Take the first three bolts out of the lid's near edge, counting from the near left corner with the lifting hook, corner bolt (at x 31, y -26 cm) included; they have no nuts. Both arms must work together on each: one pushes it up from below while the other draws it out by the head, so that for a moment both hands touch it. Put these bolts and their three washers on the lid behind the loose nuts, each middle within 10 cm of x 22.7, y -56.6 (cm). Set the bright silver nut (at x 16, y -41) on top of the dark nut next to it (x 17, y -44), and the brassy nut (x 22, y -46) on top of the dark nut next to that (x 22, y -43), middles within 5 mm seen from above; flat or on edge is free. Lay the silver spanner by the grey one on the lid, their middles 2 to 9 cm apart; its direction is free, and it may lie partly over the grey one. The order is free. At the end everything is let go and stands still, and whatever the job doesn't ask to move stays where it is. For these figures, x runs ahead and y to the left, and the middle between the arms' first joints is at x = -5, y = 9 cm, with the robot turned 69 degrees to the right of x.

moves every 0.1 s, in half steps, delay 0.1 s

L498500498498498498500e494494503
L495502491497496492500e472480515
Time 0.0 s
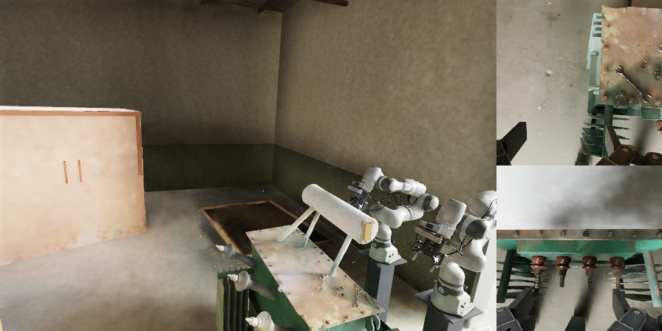C515 R682703684455588485468500595088e820691712 L705703530455588486465497594088e837654597

L488508484494490483500e440458527
L476516481493486475500e407440538
L463528486494486469500e383432535
L455542493496488465500e364432525
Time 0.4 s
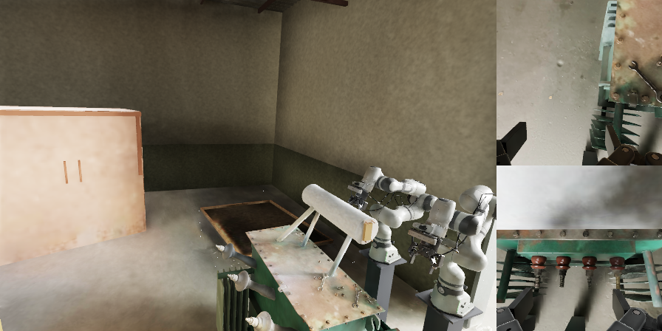C515 R682703684455588485468500595088e820691712 L701707527471593479459508591088e823646600

L443558502500490464500e352438509
L436576515508492467500e350446491
L430588528514496469500e354456471
L431590540519498474500e366466454
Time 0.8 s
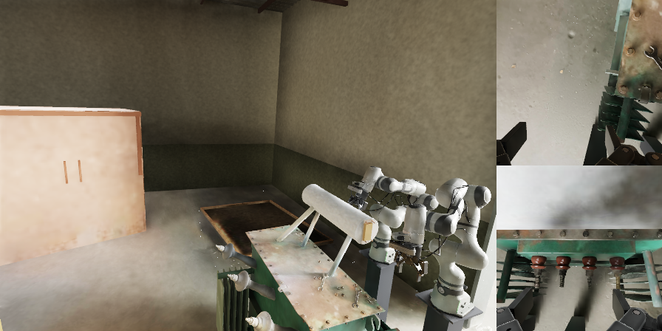C515 R682703684455588485468500595088e820691712 L689723530495598482457514589088e796635599

L434584553523500478500e384478442
L441570558526500483500e406486439
L450552553523500489500e428492441
L461534544519500494500e451496454
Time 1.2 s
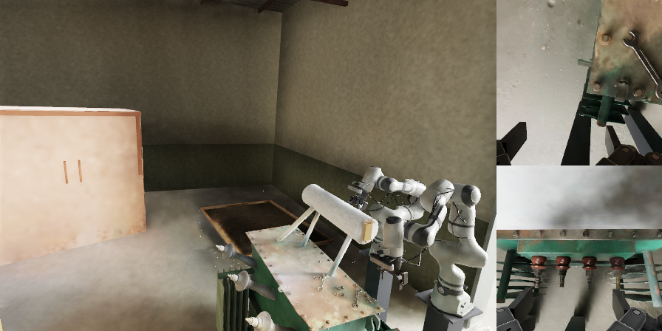C515 R682703684455588485468500595088e820691712 L677738541508600500459504591088e776631589

L477518528510500497500e475500475
L493506511e491500493
hold
hold
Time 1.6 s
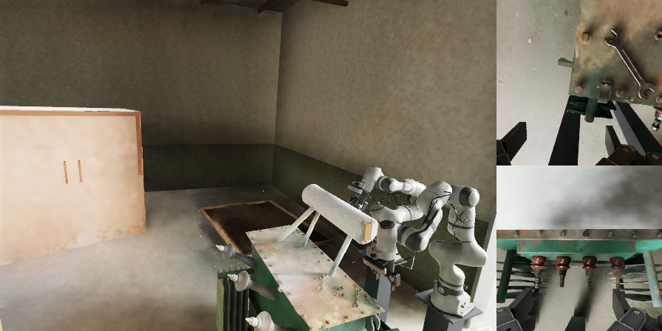C515 R682703684455588485468500595088e820691712 L674741544509599504459500591088e771631584

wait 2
R504500496504492500500 L500502502
R509498495510482499500 L500506502502500498500
R520498486520466498493 L498518500503500494492
R528496483527452497493 L494528499503500492492
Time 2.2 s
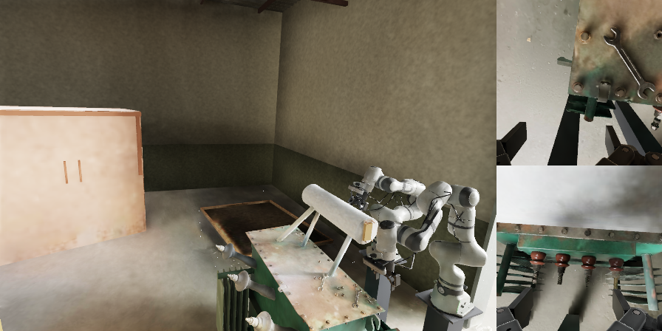C515 R683703683457589485456493589087e819690716 L674742545511599505459500591086e770631581

R531498477527446495490 L492538497505498489484
R529498479527446495500e472480551 L492542497505498489490
R525500477527446495491e470476547 L491544495506500487482
R525502477527446495495 L491542495503500488490
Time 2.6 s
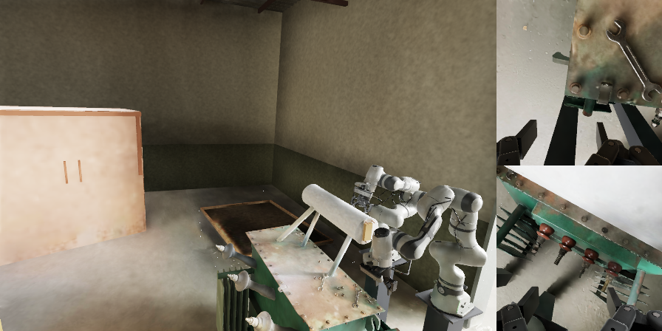C515 R689703678465593488424480562077e813688728 L673751545519598510458499591067e764632568

R525504475523444495490 L492540497503498488484
R527504473521444494495 L492538497503498488492
R526508471521444494490 L492532499503500490487
R524510471521444494500 L492530497503500490493
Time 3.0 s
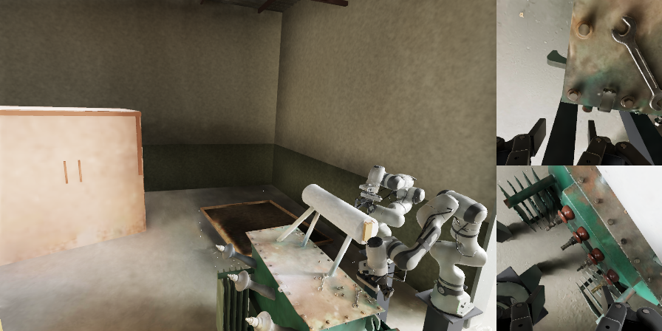C515 R695705672473596490405476521067e805684738 L672759545527595513457499590050e757636553

R522514466519444494490 L496526496503498492489
R522514464519442494494 L494524497503498492494
R520518462517442496491 L494520497503500494492
R519520458517442496495 L496518498
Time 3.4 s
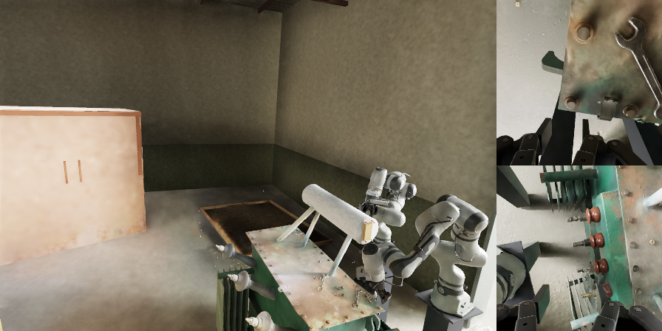C515 R700708665481598493405479476056e793679747 L671764544531594516456499590038e753640546

R517524456515442496489 L496514498500500496495
R516528451513442493493 L498512498
R512534447511442495489 L496508498
R512536445511440495495 L498506498
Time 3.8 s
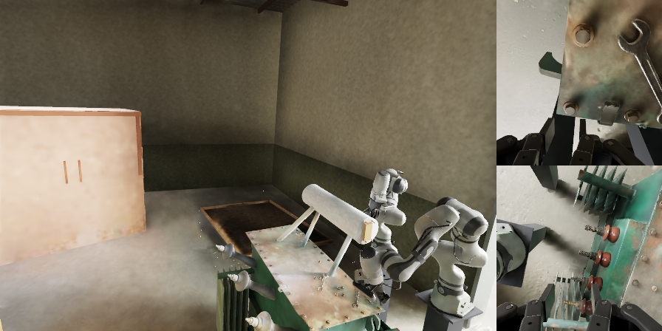C515 R704714655487599495424487436045e779671753 L671766544533593517456499590032e751642543

R511544439508440497489
R508546434508442497493
R503556426506440501489
R503560422506440503495
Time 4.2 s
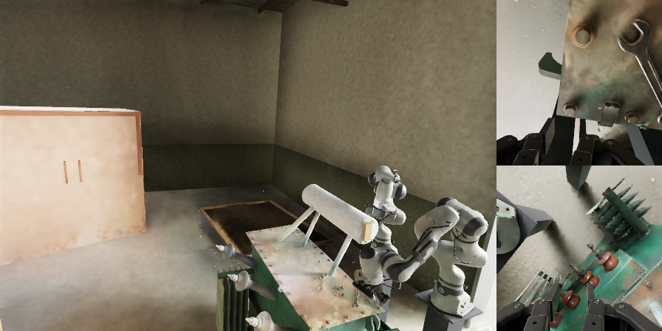C515 R706723641490599496459493409034e763660751 L671766544533593517456500590032e751642542

R500570411506440505489
R497576407505440507494
R488584398503446512489
R484586397500450516494
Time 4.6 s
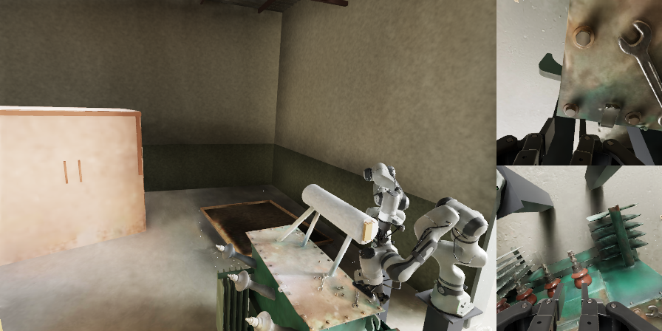C515 R706738623487599495502495400022e749644736 L671766544533593516456500590032e751642542

R482586397499454522491
R478586397499458526500
R472584396494464532493
R468584398492468535500
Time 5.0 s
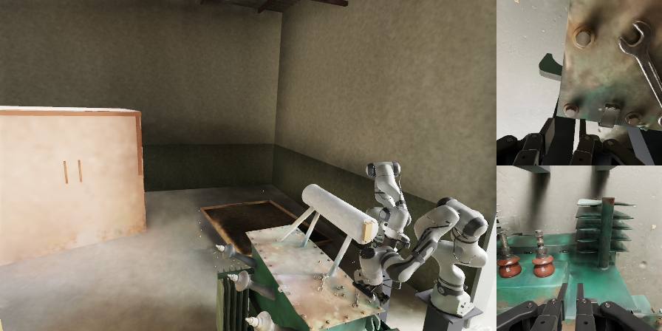C515 R702756602471595487534497406013e742632708 L671766544533593516456500590032e751642542

R463584399487472543494
R462584397485476547500
R459572403480480550495e460526338
R471564416479482542500e467528367
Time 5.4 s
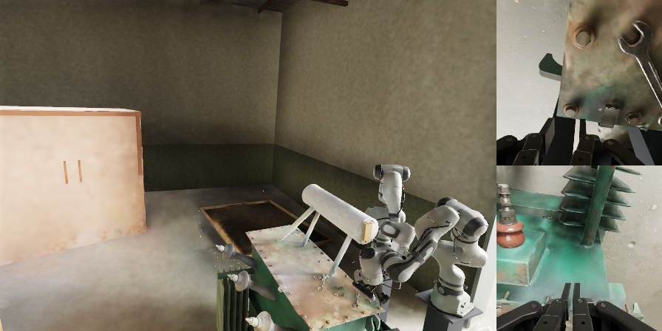C515 R695768587451584477547503412006e739631677 L671766544533593516456500590032e751642542

R467574402472480549500e469546347
R462568397464480554500e479558349
R463564399459480558500e487572348
R473550420460482548500e495572373
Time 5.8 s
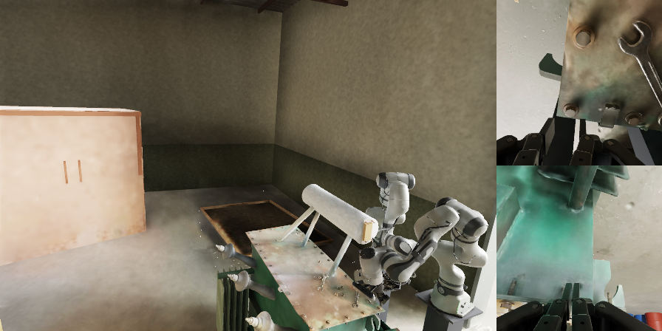C515 R688780570430556455556504417005e735639654 L671766544533593516456500590032e751642542

R476536447468488535495
R480514467477492524495
R485510472480494520514
R494512485486496513500
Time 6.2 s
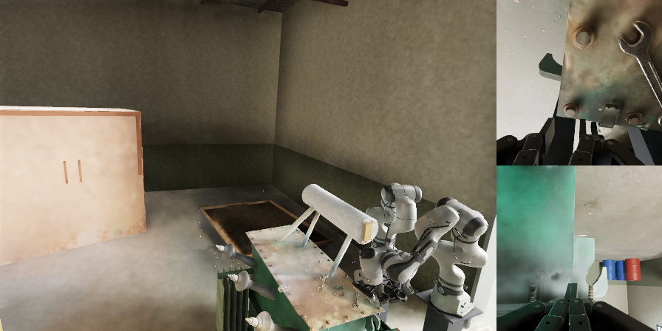C515 R684785561424531442561501421002e735651636 L671766544533593516456500590032e751642542

R495508489491498509500
R496500496498498504493
R498498496500498502486
R500504500500500500488
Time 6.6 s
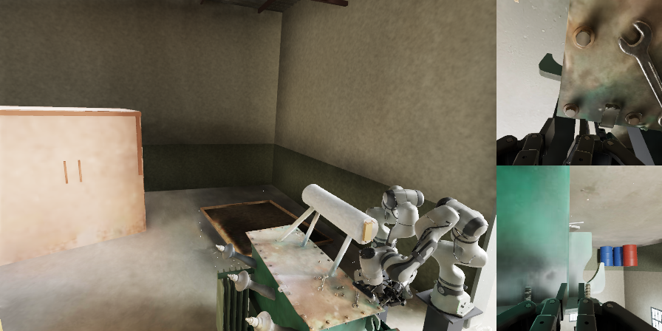C515 R683786560424526440562500421007e735655632 L671766544533593516456500590032e751642542

hold
hold
hold
hold
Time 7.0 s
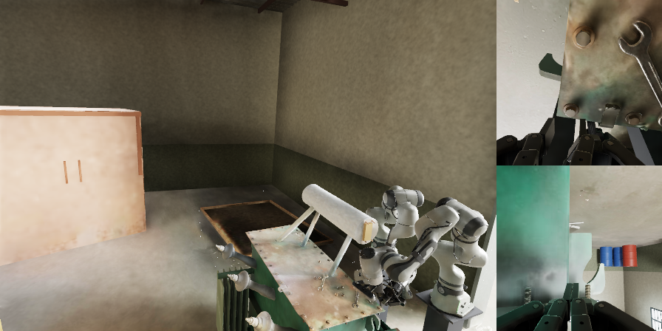C515 R683787560424526440562500421003e735656631 L671766544533593516456500590032e750642542

hold
R497506490 L500500500
R494512479498502502497 L502502502
R483524460498506504514 L502506502
R474530447497508506500 L504510502
R466522446497506506500 L504514502
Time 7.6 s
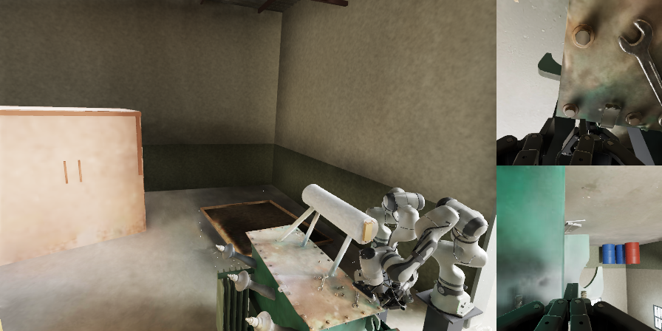C515 R680790553421523442559500419011e734660628 L671767544533593516456500590032e750642542

R461510455498504504492 L506516503
R465500474500502500486 L506516505
R471498476500500498488 L506514505
R482498486 L504514502
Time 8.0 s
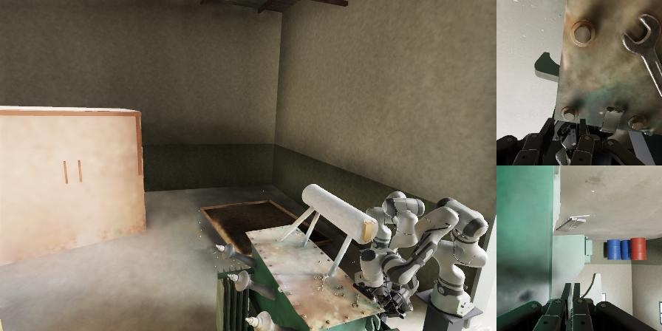C515 R673791546420521444557500418003e732665624 L672770545533593516456500590032e750643542

R489498491 L504512502
R496494496 L502512502
R498486498 L502510502
R500482500 L502508502
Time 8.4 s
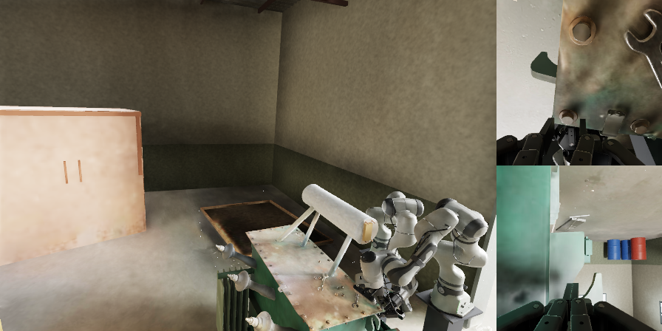C515 R672790545420521444557499418003e731665624 L673773546533593516456500590032e750643541

R500482502 L504506500
R500488502 L502504500
R500490500 L502504500
R500492500
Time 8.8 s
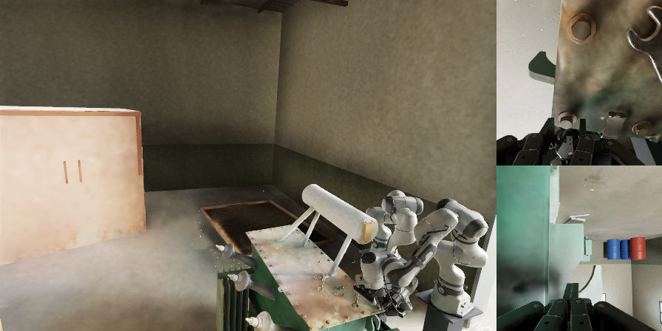C515 R672787545420521444557499418003e731663626 L674774546533593516456500590032e749643541

R500494502
R500496502 L500502500500500498468
L500502500500500498468
L498502500500500498471
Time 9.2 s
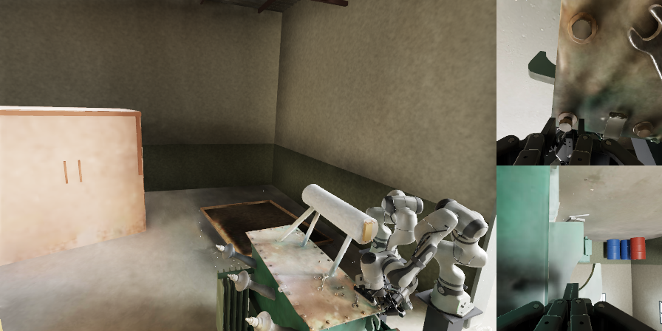C515 R672787545420521444557499418003e731662626 L674774546534593517456500590018e749643541

L498498500500500500482
L500498500500500500486
L500498500500500500486
L500498500500500500486
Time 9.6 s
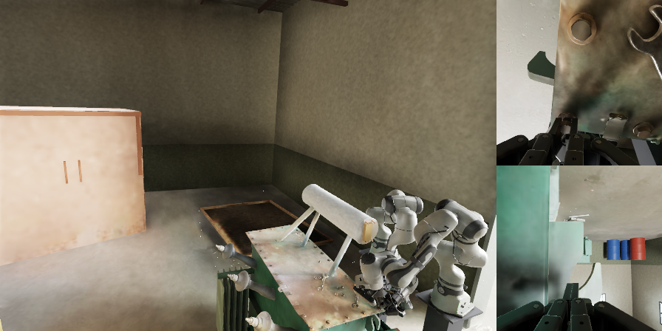C515 R672787545420521444557500418003e731662626 L674774546534593517456500590014e749643541

hold
R500494500 L500496500
R500490500 L500492500
R500492500 L500480500
R500496500 L500472500
R500514500 L500458500
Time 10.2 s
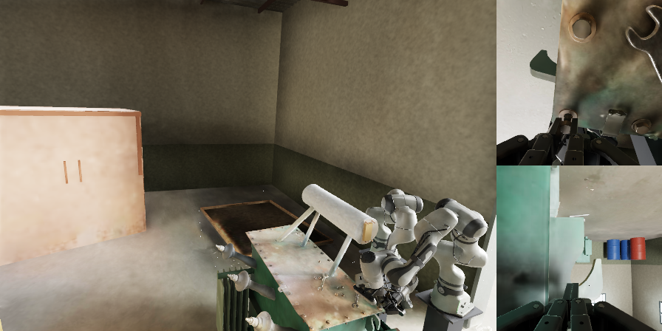C515 R671785545420521444557500418003e731662627 L674771546534593516456500590014e750642543

R500526500 L500450502
R492540521500504500497 L479434508500504504490
R485546543500508502514 L456424513497506510490
R478530566500514502500 L421448521494510515490
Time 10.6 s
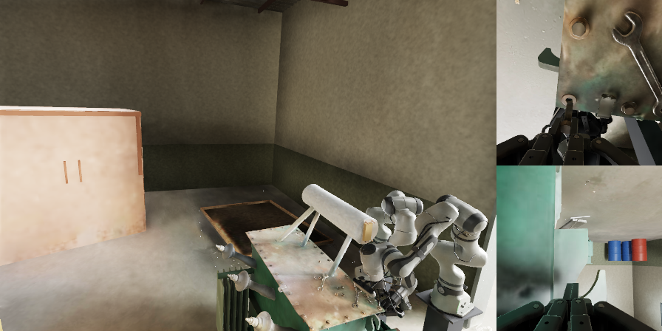C515 R670792550419521446555500417002e731664625 L668758547530594514458500591014e752640546

R478508570498514500500 L402478525492512519490
R479492562500514500493 L388508527492512521490
R481492556500512500486 L389510521492512521490
R487494543500510500488 L391504520491512523490
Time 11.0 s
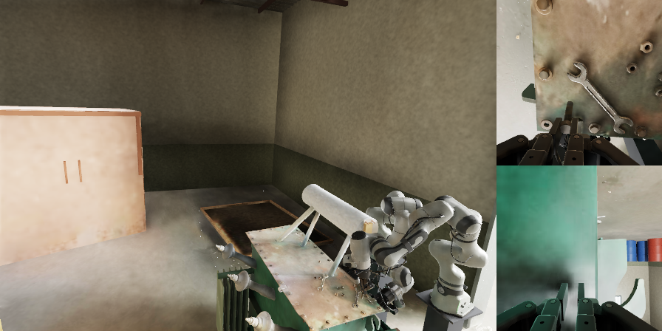C515 R665793563414521454547500412006e730664625 L647756552516599506467499594014e746643546

R492494533500506500500 L389504523491512523490
R494488519 L389510521491514527490
R495490509 L385512519491516529490
R500494502 L396518510492520537490
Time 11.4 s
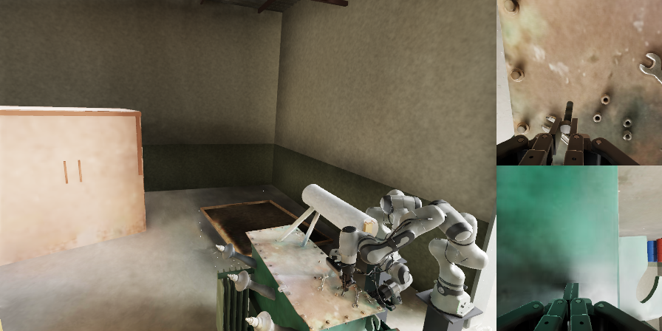C515 R664791568412521457544501410003e729662627 L623756557496600500477500597014e738648545

L407520503491522541490
L432528492495524546490
L449530486495524546490
L459532485499524546490
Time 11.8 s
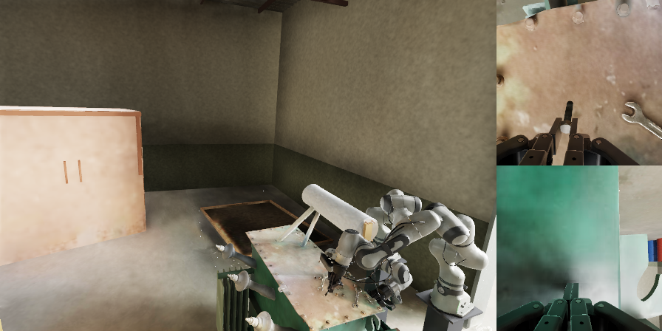C515 R664791568412521457544501410003e730662627 L607760556465594498494500600014e735652543

L459532487501522544490
L465542492502518536490
L471550493501516530490
L482546500500508518490
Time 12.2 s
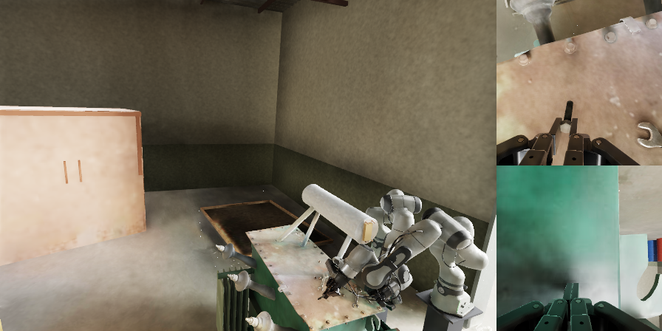C515 R664791568412521457544500410003e730662627 L600768554441581505509500600014e732656540

L490538501501502508490
L496522500
L500518500
L502516498500500498518
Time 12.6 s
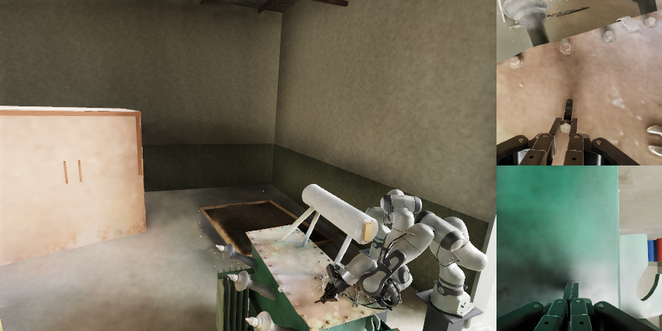C515 R664791568412521457544500410003e730662627 L599773554438578506510500600014e727660542

L504514498500500498518
L502508500500500498518
L500502502500500500508
hold
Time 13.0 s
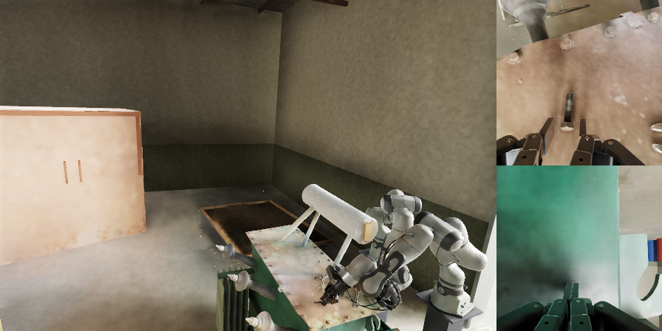C515 R664791568412521457544500410003e730662627 L599774554439579506510500600032e726661542

L502504500
hold
hold
L506486501
L512472499
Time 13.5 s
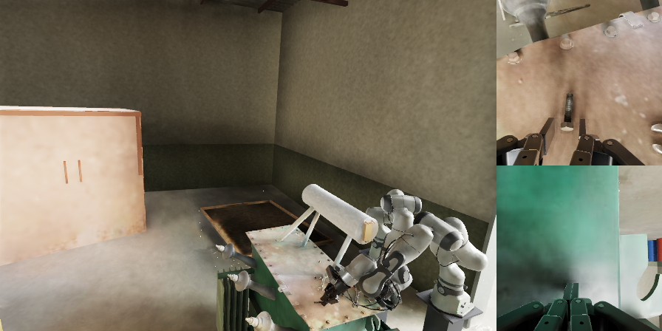C515 R664791568412521457544500410003e730662627 L599774554439579506510500600032e728659541

L538448500500496486500
L564436503497490470500
L583446512498484451500
L585466516498480445500
